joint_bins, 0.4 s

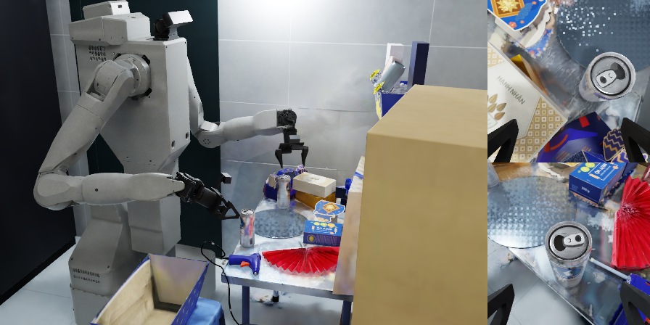R joints 23 -37 -3 122 -15 -36 36, 445 -230 150, 57 58 -59, 71 -70 0, 89. L joints 6 28 -2 -106 -29 38 86, 537 241 165, 25 -53 -81, -90 -43 0, 90. Camera 1020 -1645 884, -33 88 -34, 94 35 0

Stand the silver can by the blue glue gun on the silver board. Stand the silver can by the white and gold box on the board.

112 133 146 116 134 127 123 238 130 139 105 132 148 107 123 239
